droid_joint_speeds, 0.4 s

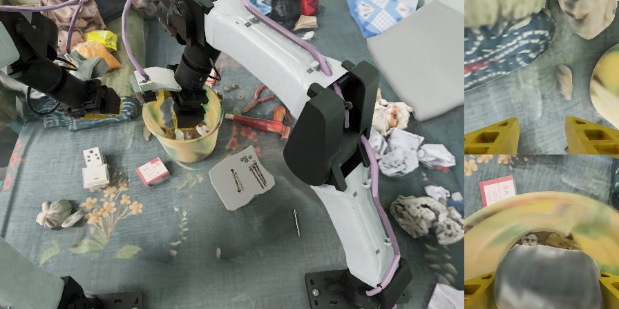R joints 35 141 140 -80 -27 -73, 370 92 127, -15 45 -88, 94 34 2, 61. L joints 6 113 87 -56 21 9, 404 246 91, 17 -33 -93, -11 -94 32, 34. Camera 48 18 552, 45 -9 -89, -9 -99 6

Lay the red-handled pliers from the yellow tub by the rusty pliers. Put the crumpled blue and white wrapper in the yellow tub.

[0.00, 0.01, 0.01, -0.01, 0.00, 0.00, 0.41, 0.00, 0.01, -0.01, 0.02, 0.01, 0.01, 0.63]
